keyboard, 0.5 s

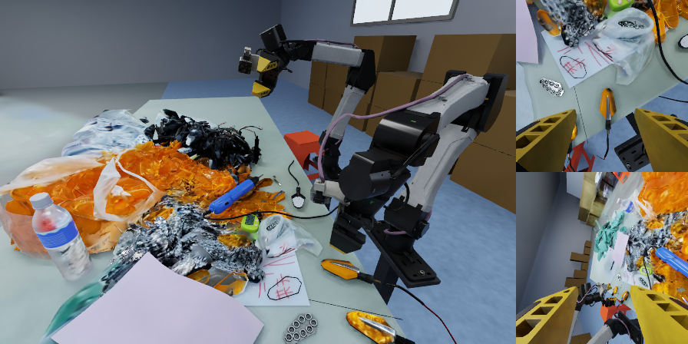R 0 109 748, -44 25 -86, -21 90 37, 68. L 172 370 395, -34 93 15, 40 -1 91, 77. Camera 503, 0 49 87, 100 1 0

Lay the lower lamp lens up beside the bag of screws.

esc
